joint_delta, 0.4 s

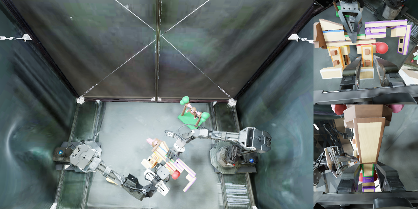R joints -19 -7 42 79 49 -22, -43 -72 170, -56 66 -50, 32 -38 -87, 31. L joints -28 24 -14 44 70 -88, -121 -50 184, 48 -51 -71, -70 -72 5, 30. Camera -223 8 1241, 45 -1 -89, 1 -100 2

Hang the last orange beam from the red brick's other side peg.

R500500500500500500469 L502502503501495489470
